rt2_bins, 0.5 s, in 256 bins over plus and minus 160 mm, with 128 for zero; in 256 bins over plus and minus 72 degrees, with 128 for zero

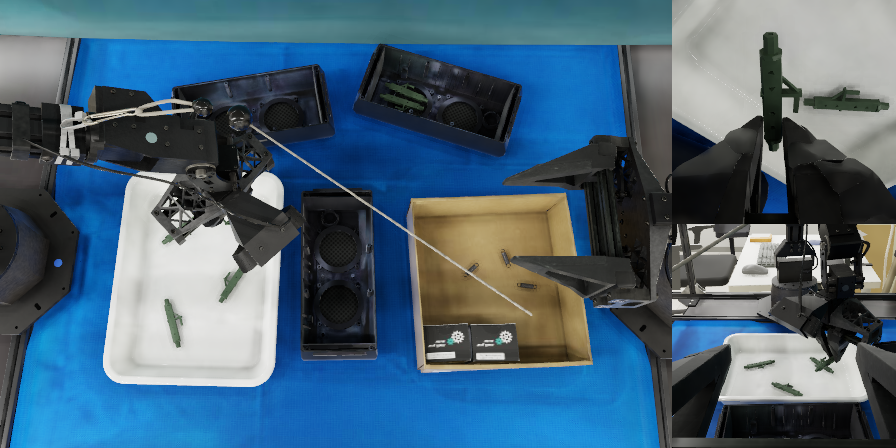R -6 -175 304, -2 100 1, 100 2 -1, 69. L 73 155 84, 4 10 -99, -71 70 4, 9. Camera -169 -19 823, 29 3 -96, 4 -100 -2

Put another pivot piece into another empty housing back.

0 128 128 128 128 128 128 3 124 34 131 139 140 63 255
